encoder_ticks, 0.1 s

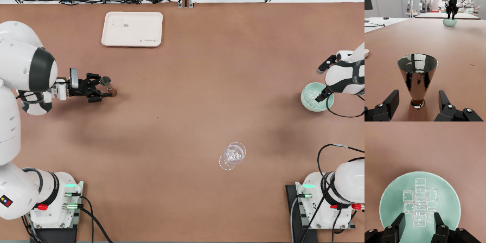R joints 1 -1 -9 -157 1 156 -51, 389 -581 75, 0 0 -100, 68 -74 0, 48. L joints -37 40 42 -139 -102 88 165, 444 355 53, 17 -92 -34, -98 -19 1, 64. Camera -78 15 1020, 35 1 -94, 0 -100 -1
2060,2039,1944,259,2061,3826,1470,48,1623,2500,2525,465,882,3049,3924,64

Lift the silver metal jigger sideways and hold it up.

2060,2039,1944,259,2061,3826,1470,49,1623,2491,2527,459,883,3050,3929,64
